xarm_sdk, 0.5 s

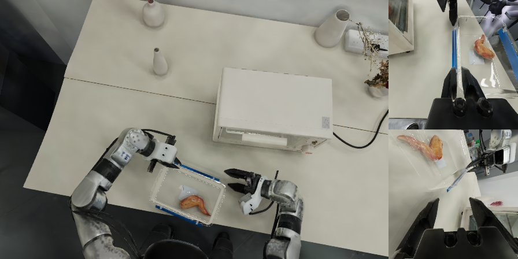R 285 -93 57, 11 89 -44, 47 34 82, 55. L 289 70 61, -17 -75 -64, -98 19 4, 7. Camera 157 -8 928, 28 6 -96, 20 -98 0
right.set_servo_cartesian([284.7, -93.1, 56.7, 118.3, -22.2, 161.3])
right.set_gripper_position(576)
left.set_servo_cartesian([289.5, 70.2, 61.2, 176.3, -49.8, -98.1])
left.set_gripper_position(69)

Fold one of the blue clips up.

right.set_servo_cartesian([282.3, -84.0, 55.5, 120.0, -20.2, 163.9])
right.set_gripper_position(574)
left.set_servo_cartesian([289.4, 70.1, 61.4, 176.3, -49.8, -98.1])
left.set_gripper_position(0)
